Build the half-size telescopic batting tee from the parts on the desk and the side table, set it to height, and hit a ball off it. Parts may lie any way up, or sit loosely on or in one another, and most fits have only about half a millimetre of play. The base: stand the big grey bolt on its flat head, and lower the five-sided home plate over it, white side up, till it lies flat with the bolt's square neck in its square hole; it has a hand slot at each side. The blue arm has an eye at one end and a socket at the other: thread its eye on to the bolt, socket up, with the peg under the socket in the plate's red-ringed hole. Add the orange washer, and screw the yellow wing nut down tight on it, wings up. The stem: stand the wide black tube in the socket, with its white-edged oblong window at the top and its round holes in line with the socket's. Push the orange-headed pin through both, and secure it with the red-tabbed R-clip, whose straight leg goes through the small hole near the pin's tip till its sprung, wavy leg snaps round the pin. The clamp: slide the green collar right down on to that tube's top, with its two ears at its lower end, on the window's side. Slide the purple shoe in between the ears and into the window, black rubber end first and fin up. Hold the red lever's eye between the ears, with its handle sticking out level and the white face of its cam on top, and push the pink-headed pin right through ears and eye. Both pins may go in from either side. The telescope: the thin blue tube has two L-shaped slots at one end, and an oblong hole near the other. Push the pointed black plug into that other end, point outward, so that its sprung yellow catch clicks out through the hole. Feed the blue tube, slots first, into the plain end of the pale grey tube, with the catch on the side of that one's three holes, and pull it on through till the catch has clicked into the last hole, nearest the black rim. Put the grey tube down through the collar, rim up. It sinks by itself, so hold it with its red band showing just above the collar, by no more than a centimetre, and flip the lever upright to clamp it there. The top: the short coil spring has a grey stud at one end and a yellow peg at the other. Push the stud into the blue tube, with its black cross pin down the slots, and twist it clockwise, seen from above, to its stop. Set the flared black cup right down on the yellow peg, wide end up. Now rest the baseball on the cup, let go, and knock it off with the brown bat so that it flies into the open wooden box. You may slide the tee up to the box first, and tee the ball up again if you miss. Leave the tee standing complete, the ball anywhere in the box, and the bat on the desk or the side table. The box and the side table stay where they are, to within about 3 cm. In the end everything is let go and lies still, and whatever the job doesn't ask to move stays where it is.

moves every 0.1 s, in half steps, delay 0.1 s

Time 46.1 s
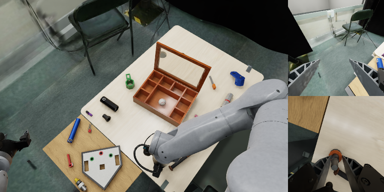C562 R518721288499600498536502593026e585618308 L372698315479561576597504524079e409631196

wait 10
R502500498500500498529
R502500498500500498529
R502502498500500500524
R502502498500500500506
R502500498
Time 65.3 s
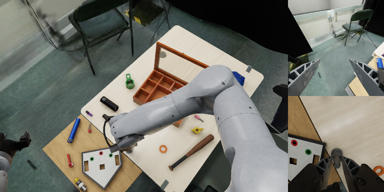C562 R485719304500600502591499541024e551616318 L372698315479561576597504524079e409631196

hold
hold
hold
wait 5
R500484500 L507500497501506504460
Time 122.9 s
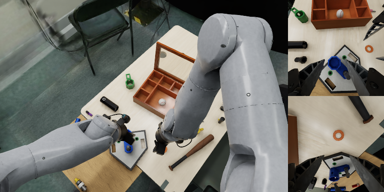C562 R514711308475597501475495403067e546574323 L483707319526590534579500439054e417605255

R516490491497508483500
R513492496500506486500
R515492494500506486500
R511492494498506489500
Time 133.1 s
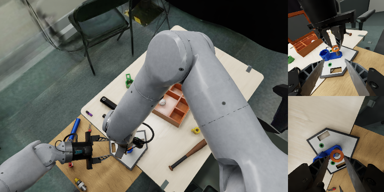C562 R484711304500600499462499408035e520578316 L468708303585547523511527404054e408615239

R502512498
R500514500
R500514498
R500508498
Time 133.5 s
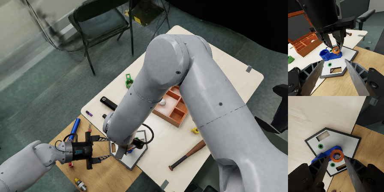C562 R484713304500600499462499408035e519580316 L468708302585547523511527404054e408615239

hold
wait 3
R500502500
R500506500
R500508500
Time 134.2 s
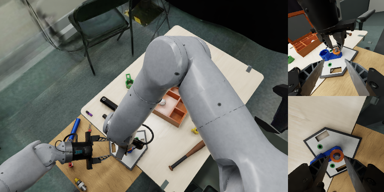C562 R484714304500600499462499408035e519581316 L468708302585547523511527404054e408615239

R500508498
R500508498
R500508500
R500508500
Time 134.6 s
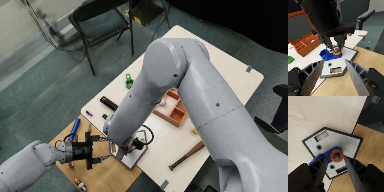C562 R484716304501600499462499407035e518583316 L468708302585547523511527404054e408615239

R500506500
R500508500
R500508500
R500508500
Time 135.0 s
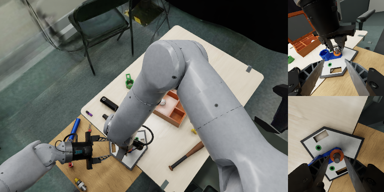C562 R484717304501600499462499407035e518584316 L468708302585547523511527404054e408615239

R500508498
R500508500
R500508500
R500504500
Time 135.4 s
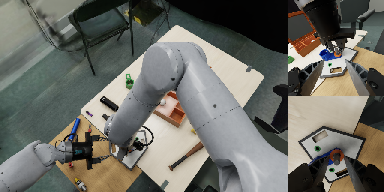C562 R484719304501600499462499407035e518585316 L468708302585547523511527404054e408615239

hold
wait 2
R500500500500500498514
R500500500500500498505
hold
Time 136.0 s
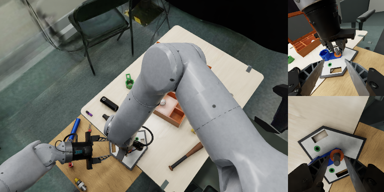C562 R484719304501600499462499407039e517586316 L468708302585547523511527404054e408615239

hold
hold
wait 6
R500484500
R500468500
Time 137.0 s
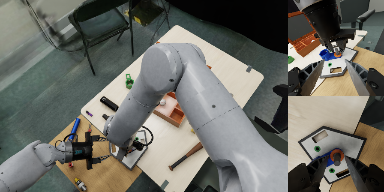C562 R485719304502600499462499407040e518585316 L468708302585547523511527404054e408615239

R505448507500508500522
R512438510500516500522
R524452514502526502513
R534470516502536502500
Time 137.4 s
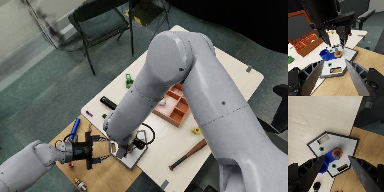C562 R487710304502600498455499411060e521578317 L468708302585547523511527404054e408615239

R542480515502540500500
R542482517502540500500
R542484515500538500500
R542486515500538500500
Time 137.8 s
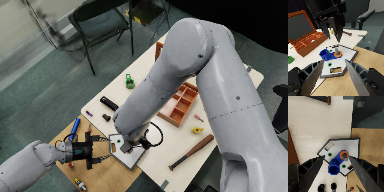C562 R494706306501600498432500427061e530574320 L468708302585547523511527404054e408615239

R542490515502540500500
R542490515502540500500
R542492513500540500500
R542492515500540500500
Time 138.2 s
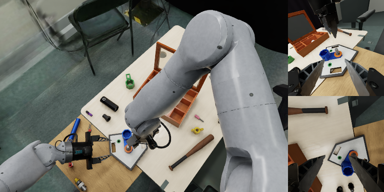C562 R503704309501600498414500448061e539573322 L468708302585547523511527404054e408615239

R542492515502540500500
R542492513502540500500e564502505
R542492513500538500500e564504503
R540494513500540502500
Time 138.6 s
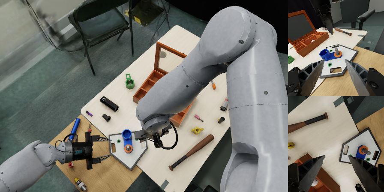C562 R511703311501600498403501474061e550573322 L468708302585547523511527404054e408615239

R540494513502540500500
R543496511500540500500
R540496513500540500500
R540496515502540500500
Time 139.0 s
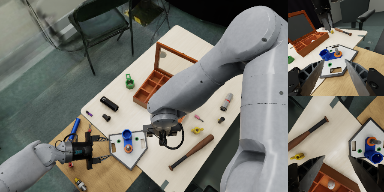C562 R520703313501600498400501502061e561573322 L468708302585547523511527404054e408615239

R540496513502540500500
R542496513502540500500
R540498513502540500500
R540498513500540502500
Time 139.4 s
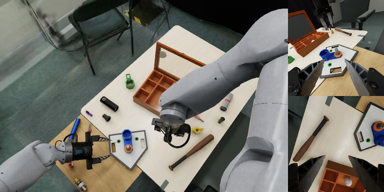C562 R528702316501600499405502530061e571574320 L468708302585547523511527404054e408615239

R540498513500540502500
R540498515502542500500
R540500515502540500500
R540502513502540500500
